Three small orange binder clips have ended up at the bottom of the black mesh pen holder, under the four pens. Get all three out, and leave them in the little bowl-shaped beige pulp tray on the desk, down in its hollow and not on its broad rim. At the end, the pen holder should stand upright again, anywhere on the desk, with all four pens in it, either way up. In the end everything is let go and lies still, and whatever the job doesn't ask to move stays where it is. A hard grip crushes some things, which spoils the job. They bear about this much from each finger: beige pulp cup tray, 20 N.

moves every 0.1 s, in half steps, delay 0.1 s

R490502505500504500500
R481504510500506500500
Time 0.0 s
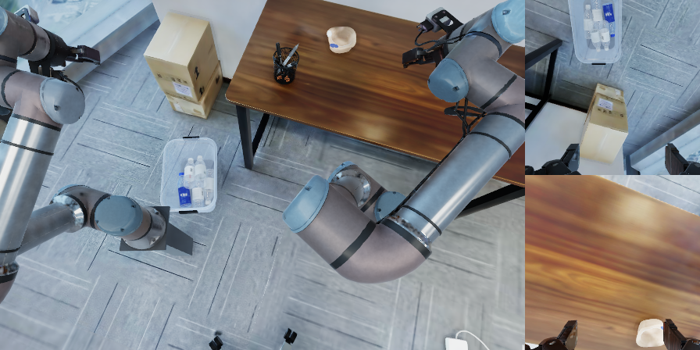C569 R609667397498588547400497500088 L374663396499587549400500498088

R450508527500518502486
R423512541498526502486
R387518561498538502470
R360522575498548504470
R339526585498556504467
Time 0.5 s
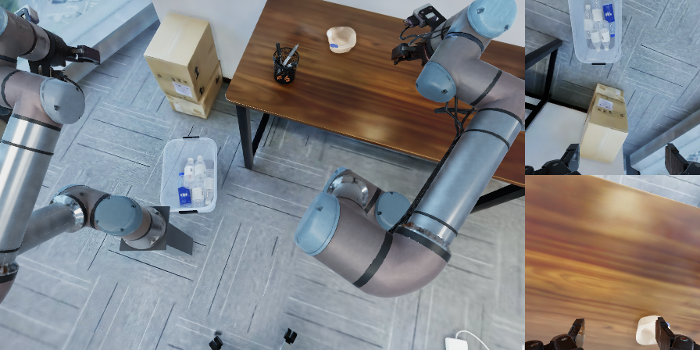C569 R599669403503589546401497512073 L374663396499587549400500498088

R326528592500560504469
R318526597500562504470
R314526597500564502473
R312528598500564502486
R310530598500564502488
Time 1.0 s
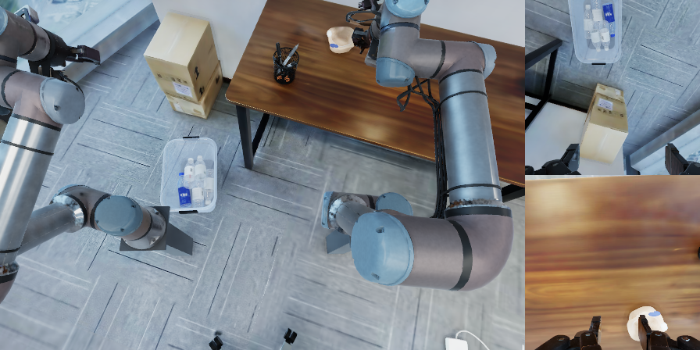C569 R573673416515590541410495543031 L374663396499587549400500498088

R310532598500564502500
R310536596500564502500
R314544595498564502500
R316550593498562502500
R333558586496558502500
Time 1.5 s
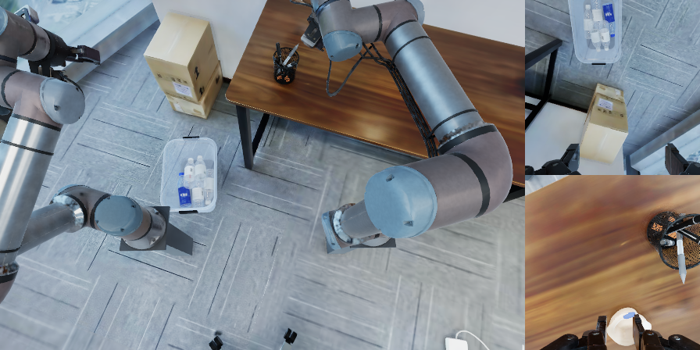C569 R546679431526590534429494570030 L374663396499587549400500498088

R350564576496552500500
R385558559496542500500
R414550544496532500500
R444534527498520500500
R467520517498512500500
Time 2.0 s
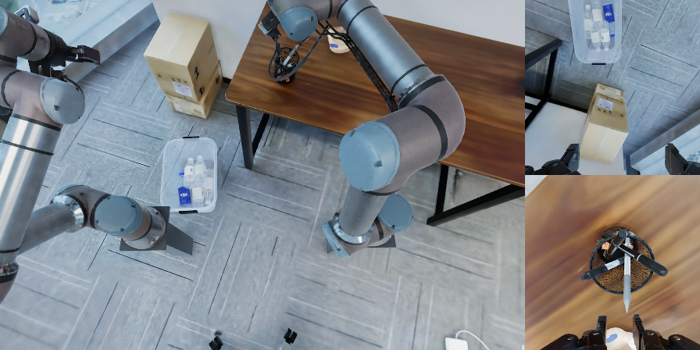C569 R527687441532591525447495585030 L374663396499587549400500498088

R483510510500506500500
R492506505
R496502502
hold
hold
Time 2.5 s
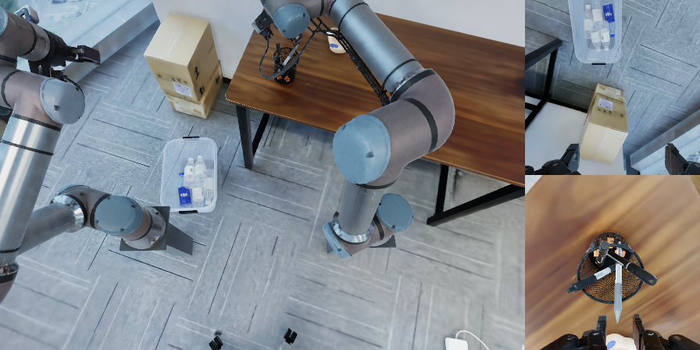C569 R525688442533591524449496586030 L374663396499587549400500498088

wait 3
R502510502500504498500
R502522502500508498500
R509542507500510498500
R515560511500510498500
R519566512500508498500
R521564512500506498500
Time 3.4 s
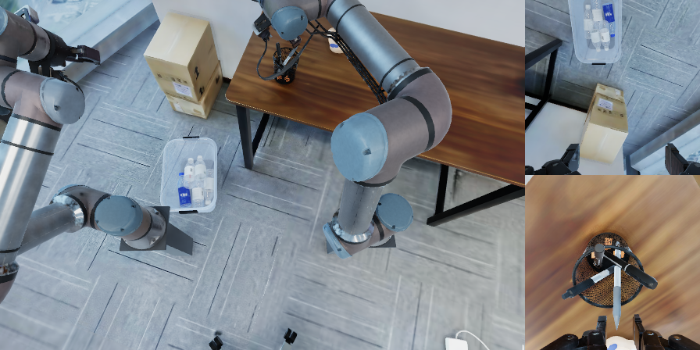C569 R526693443535591523453496588030 L374663396499587549400500498088

R519552510
R515538507
R511526505
R508516503
R506510501500500500470
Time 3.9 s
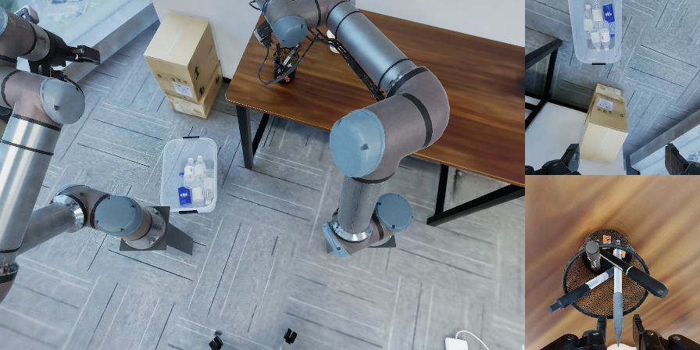C569 R528699444536591523454496589030 L374663396499587549400500498088

R504506500500500500470
R504504500500500500470
hold
R502500500500500500484
R500500500500500500491
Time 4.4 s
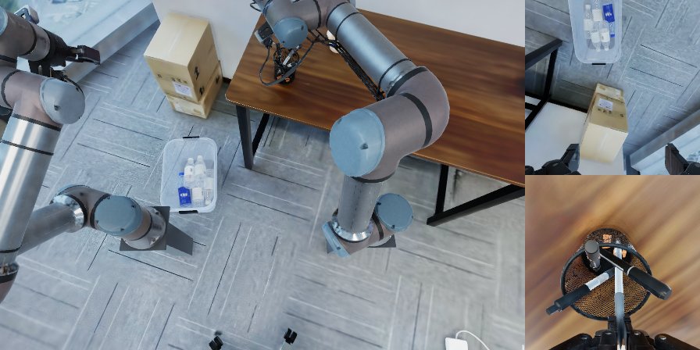C569 R528700444536591523454496589009 L374663396499587549400500498088

R500498498500500500491
R500498498500500500491
R504488502
R510478503
R527448512
R542420518
R561384527
R575360533
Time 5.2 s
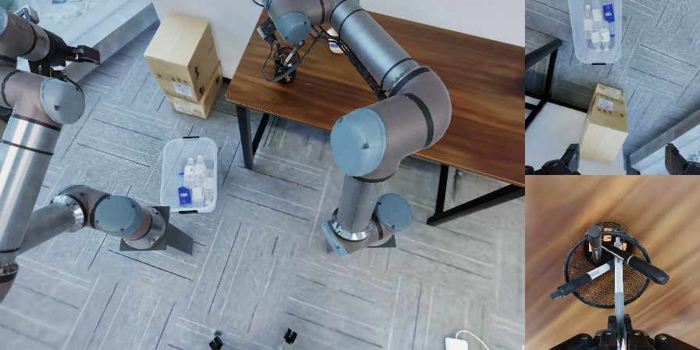C569 R532694446536591522454496589009 L374663396499587549400500498088

R575356533
R573362531498500502491
R565392526491490507491
R558420523481482512491
R550460518470468519491
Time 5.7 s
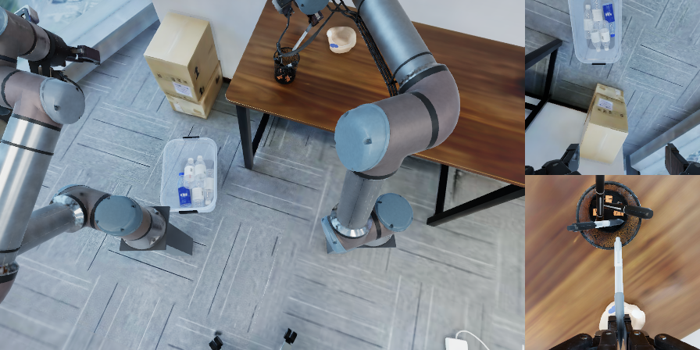C569 R542677451535591521453497588009 L374663396499587549400500498088

R543492514458456524491
R535534511447444531491
R529560507437434538491
R518590502434428542491
R508612501430424547491
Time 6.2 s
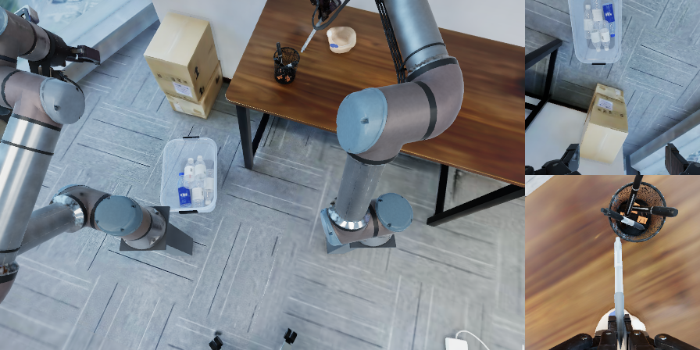C569 R549679453517598503431510571009 L374663396499587549400500498088

R498634496428424551491
R489652493428424551491
R483666492430428551491
R477678490434432550491
R479666490446444541491
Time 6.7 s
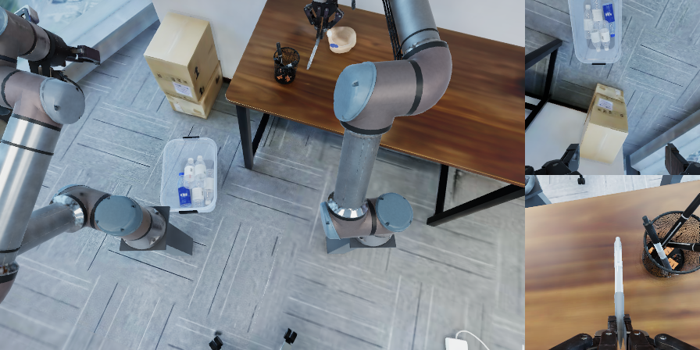C569 R548701452498595469407509534009 L374663396499587549400500498088

R481650492457456532491
R487620493472472523491
R491596495483482514491
R494568497491492507491
R496550498494496505491
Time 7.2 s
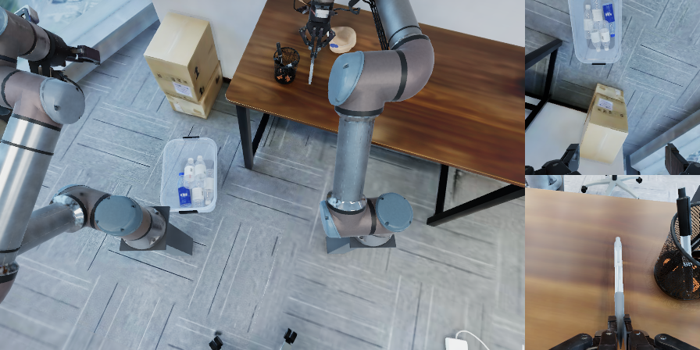C569 R546720451493587452401500515009 L374663396499587549400500498088

R498530500
R498518500
R498510500500500500521
R498506500500500500521
R498504500500500500521
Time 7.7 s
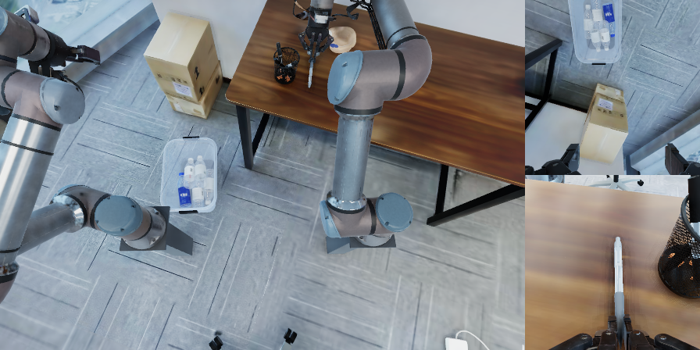C569 R546724451492587451401500515009 L374663396499587549400500498088

R498502500500500500521
R498500500500500500511
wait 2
R498486500
R500472500
R490432497508494501500
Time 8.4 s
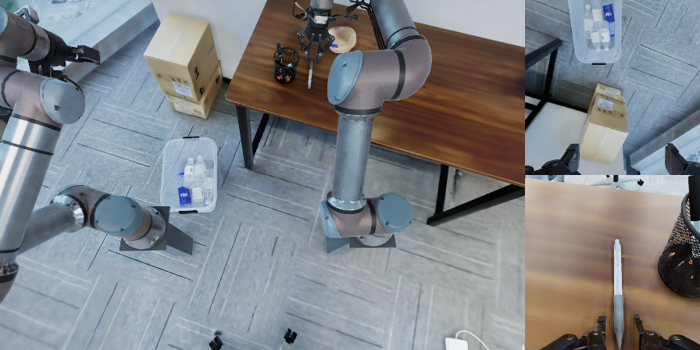C569 R546724451492587451401500515030 L374663396499587549400500498088

R482398496516488503500
R455362488537474509500
R430332482557462513500
R399338473576450515500
R374348463588442516500
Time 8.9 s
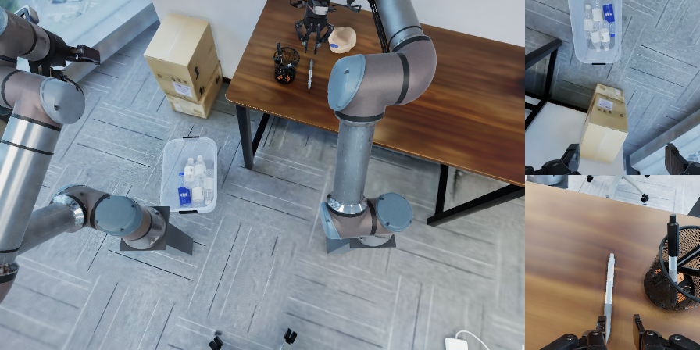C569 R539707450494593464400495503030 L374663396499587549400500498088

R360380459592440516500
R349406458592438514500
R372436464577450511500
R395458470563460506500
R430474478543474504500
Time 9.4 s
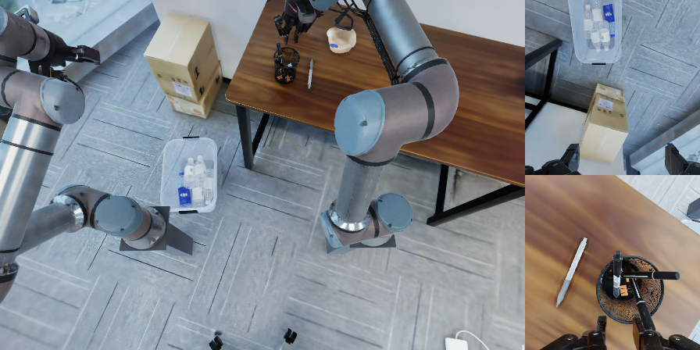C569 R519692445491599506405493471030 L374663396499587549400500498088

R459484486526484502500
R479490492514490501500
R491494495506496501500
R496494498
R500494498
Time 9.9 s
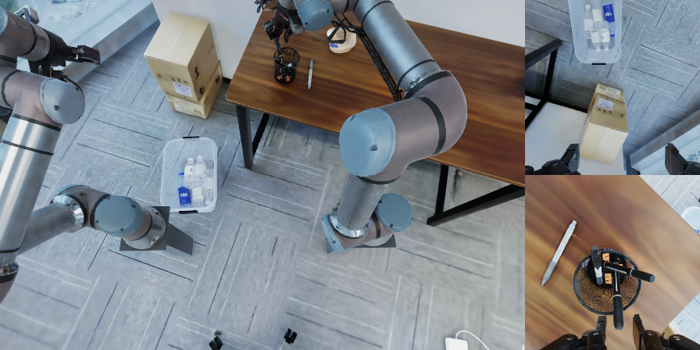C569 R514691443490598516407496464030 L374663396499587549400500498088

R500496500
R500496500
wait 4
R502504500509496505500
R504506498515494511500
R502522500524490516500
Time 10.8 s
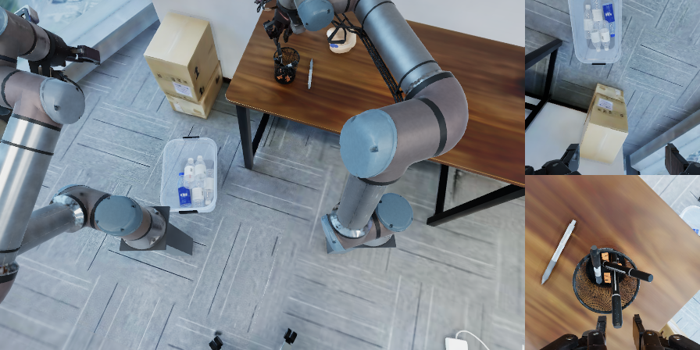C569 R514690443488598518407495463030 L374663396499587549400500498088

R500536502530490519500
R495550509524492516500
R491560513517494512500
R489554513511496507500
R491544511504498504500
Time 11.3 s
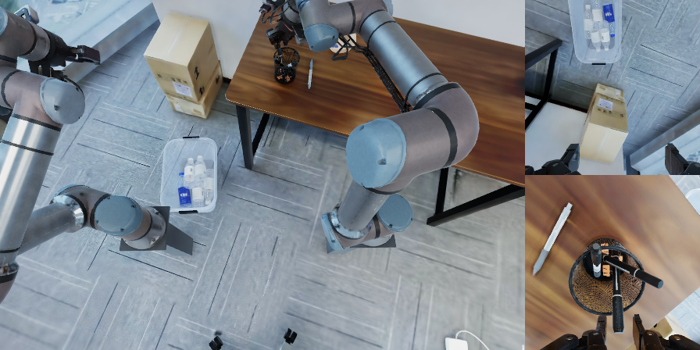C569 R513696444479594528409492458030 L374663396499587549400500498088

R493532507
R496524504
R498516502500500500470
R498512500500500500470
R498510500500500500470
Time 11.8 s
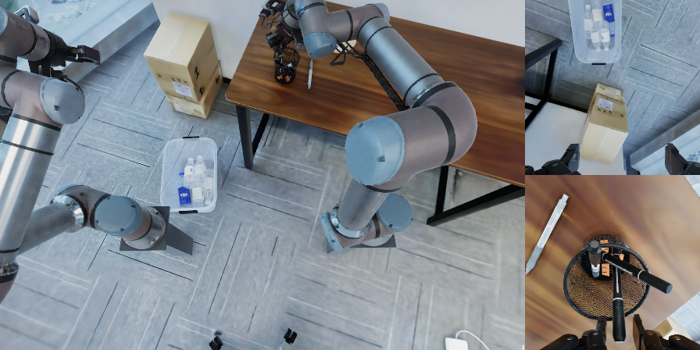C569 R512699445478593529410492458030 L374663396499587549400500498088

R498508500
R498506500500500500484
R500506498498500500488
R500506498498500500488
R500506498498500500488
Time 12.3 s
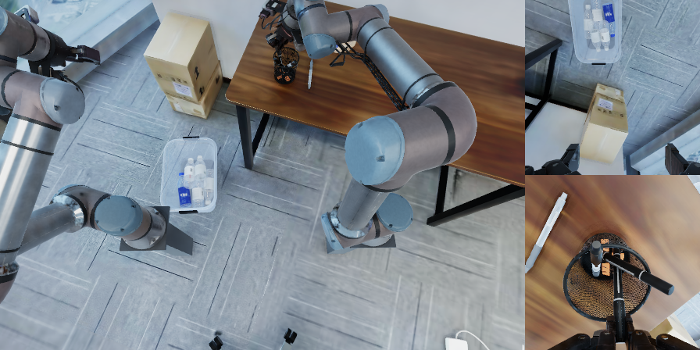C569 R512700445478593530410492458012 L374663396499587549400500498088

R500506498
R500506498
R498494504
R497482510
R491448529
R484414548
R478376568
R473354581
R475360577
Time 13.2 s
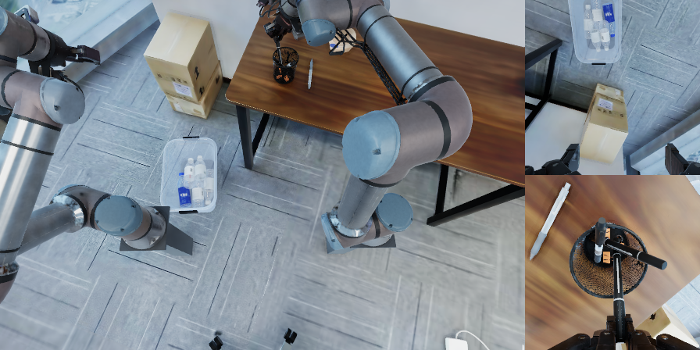C569 R510691450478593529410492458012 L374663396499587549400500498088

R478372570
R497402553492502497490
R514428541485504493490
R546464522471510489490
R575494509459516486490
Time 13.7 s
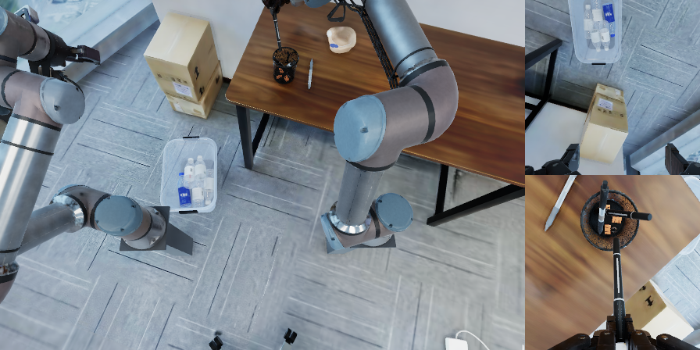C569 R509674460480595525409492459012 L374663396499587549400500498088

R612532492440524481490
R640562477426532477490
R656592466416538478490
R663614455412544478490
R660632449414548480490
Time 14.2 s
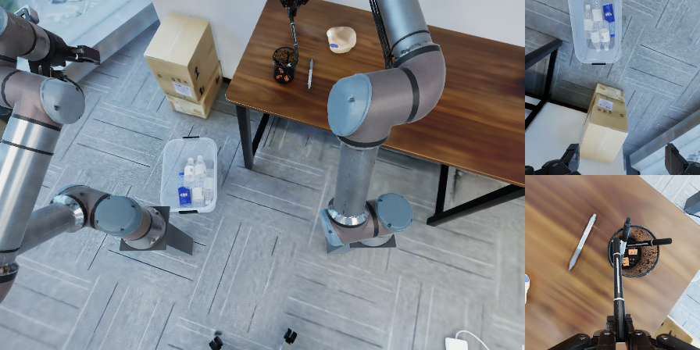C569 R527682458492599493403490477012 L374663396499587549400500498088

R654644448416550482490
R646654448422548483490
R638662449426548485490
R615654457441538487490
R593648465451532488490
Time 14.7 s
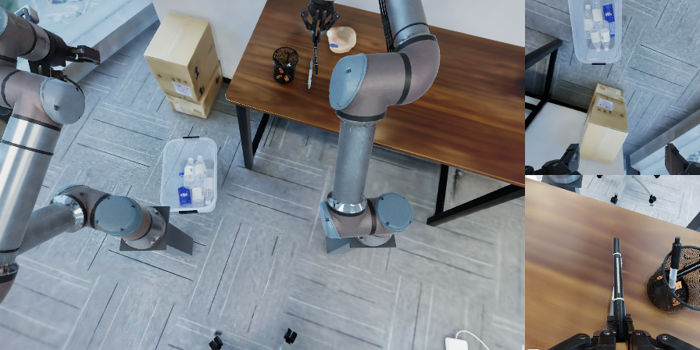C569 R549705451493589455400495505012 L374663396499587549400500498088

R562622476467522493490
R539602484480514496490
R523574490488508497490
R512552495494504499490
R506532497
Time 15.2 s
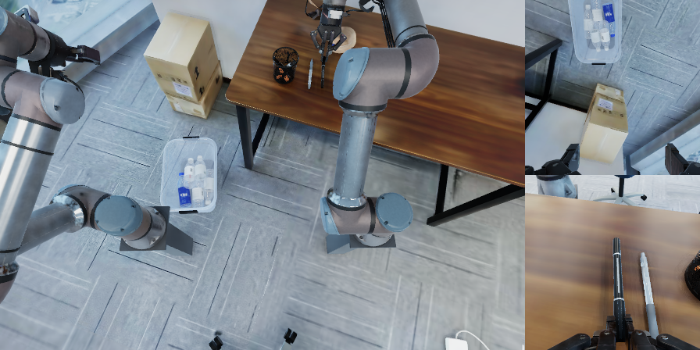C569 R556722448492582444401500514012 L374663396499587549400500498088

R504516500
R504508500500500500518
R502504500500500500518
R502502500500500500518
R502500500500500500518
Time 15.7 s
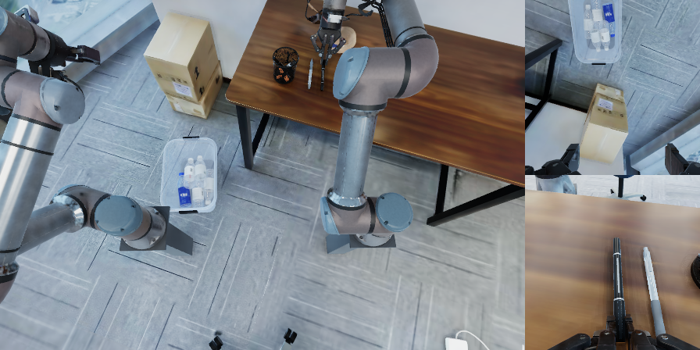C569 R557724448491582443401500515020 L374663396499587549400500498088

R500498500500500500510
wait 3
R500484500
R500472500
R492440499505488508500
R484412495509476513500
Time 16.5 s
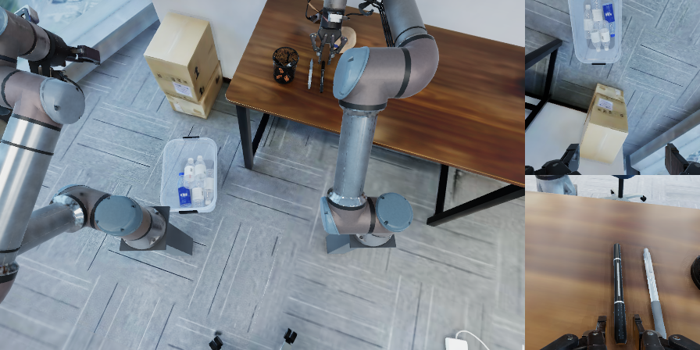C569 R557722448491582443401500515030 L374663396499587549400500498088

R467398489518454526500
R450392482526434538500
R438404478532418547500
R429414474535406553500
R423426473537400557500
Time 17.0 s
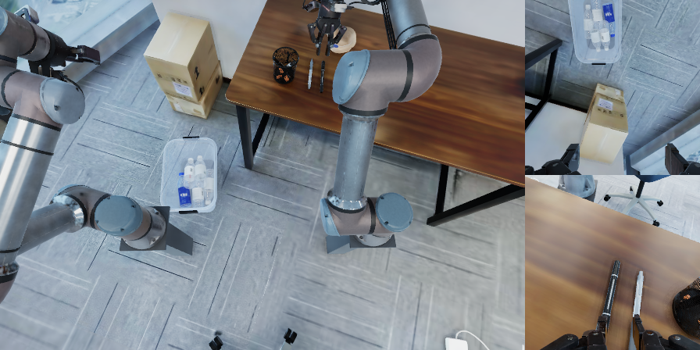C569 R551708446493586450403483484030 L374663396499587549400500498088

R419434471538398559500
R417440471540396559500
R415444472540396559500
R413448470540396559500
R413452470540396559500
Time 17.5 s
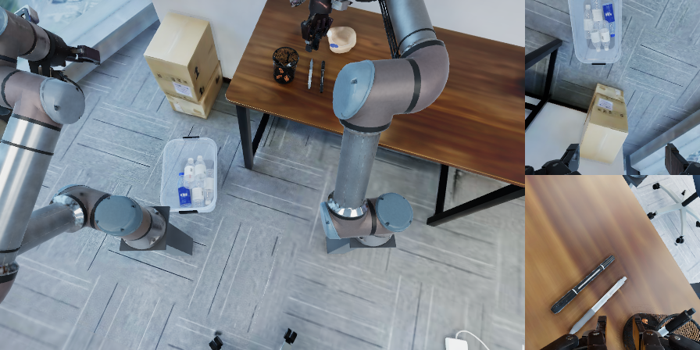C569 R539699442488592463434465433030 L374663396499587549400500498088

R411456468540396559500
R411458468540394561500
R413464466540394561500
R412468464540394561500
R418476461539400557500
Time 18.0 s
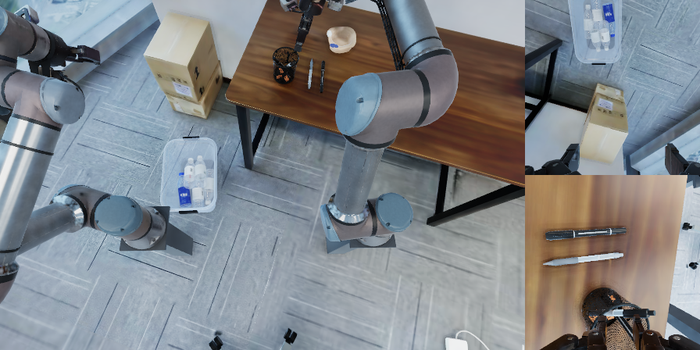C569 R526693438476593472491469405030 L374663396499587549400500498088

R422480461537404555500
R437486466530422545500
R449490473525438536500
R466492481516458525500
R479494488511474515500
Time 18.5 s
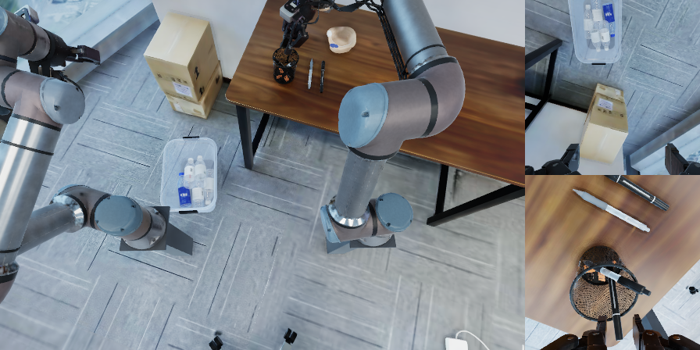C569 R516691433465590475537488408030 L374663396499587549400500498088

R487496493507486507500
R493496495502494504500
R496498496
R498498496
hold
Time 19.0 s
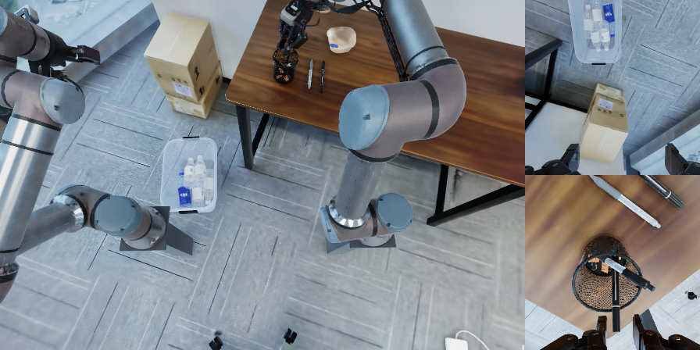C569 R515691432463590475542492410030 L374663396499587549400500498088

hold
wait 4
R496506500504504500500
R492512499506510499500
R482528496508512501500
R473544490510514501500
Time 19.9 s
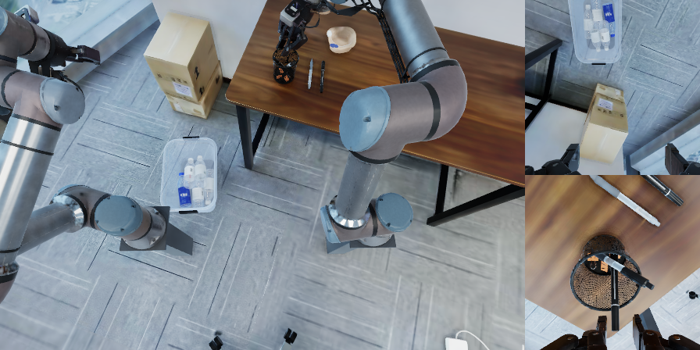C569 R514692431463590477540493409030 L374663396499587549400500498088

R473550488508510501500
R475550488506506499500
R481542492
R485532493
R492520497
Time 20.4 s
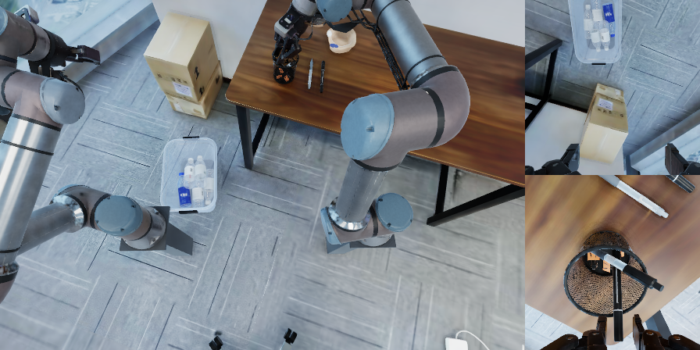C569 R510698430462590481536496407030 L374663396499587549400500498088

R494512499
R498506500500500500470
R498504500500500500470
R500502502500500500470
hold
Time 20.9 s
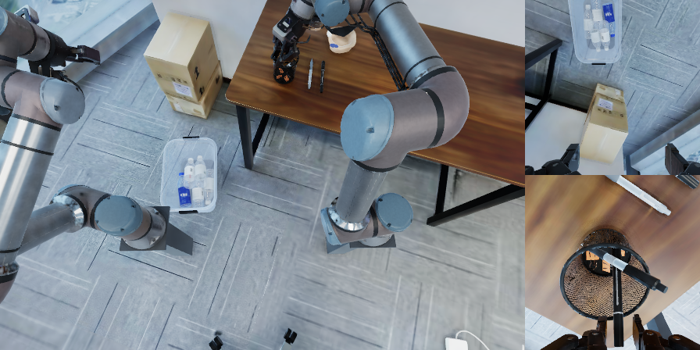C569 R510700429462591481536496407016 L374663396499587549400500498088

R500502502500500500484
R500502502500500500491
R500502502500500500491
R494490499500500500491
R488478495
R467444489
R448412483
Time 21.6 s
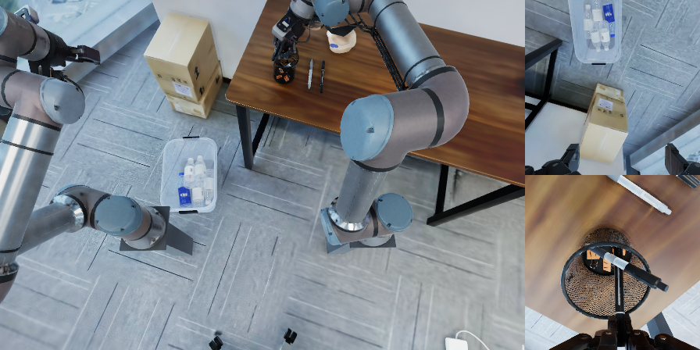C569 R509698429462591481536496407009 L374663396499587549400500498088

R430378476
R417354471
R421362473
R429374474
R458404478506494495491
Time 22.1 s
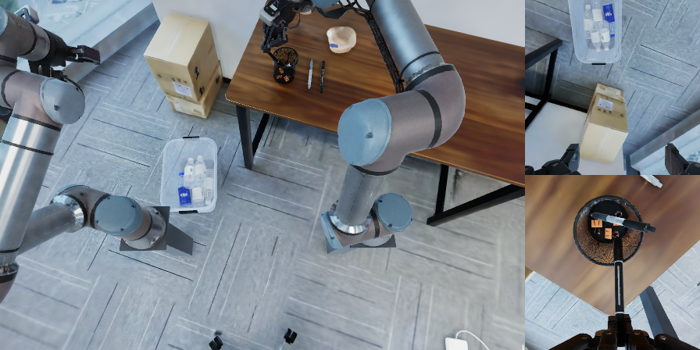C569 R498680426462591481536496407009 L374663396499587549400500498088

R486430481511488489491
R531466483522476478491
R565494486531466471491
R611528486543452462491
R643556487550442455491
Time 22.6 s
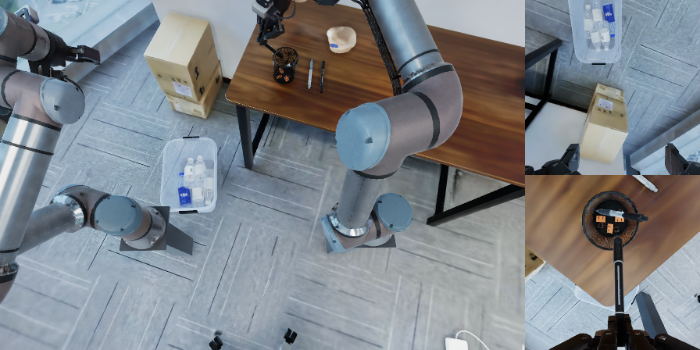C569 R500674424472595487546501411009 L374663396499587549400500498088

R668584489554436453491
R682600489556432453491
R690612489556430455491
R694618488554428457491
R694620488554426457491
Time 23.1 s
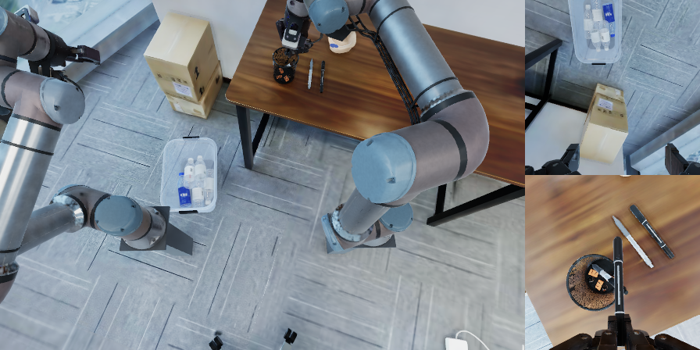C569 R526688423496599510575510434009 L374663396499587549400500498088

R694622486554426459491
R688626487554426459491
R682630487553428461491
R652628488545438466491
R623626489538448472491
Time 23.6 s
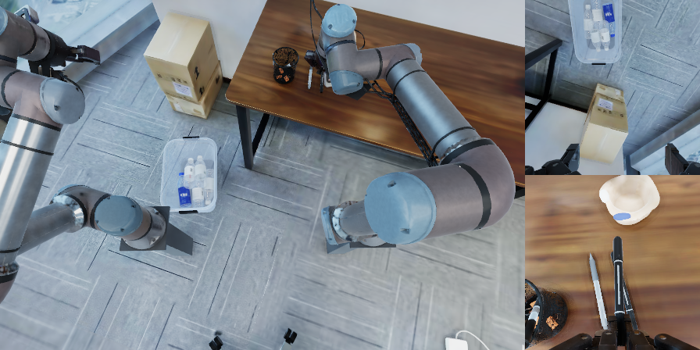C569 R554707422506592538595506470009 L374663396499587549400500498088

R583608488526464480491
R553592491517478486491
R530568493509488493491
R516550497504494496491
R508532497
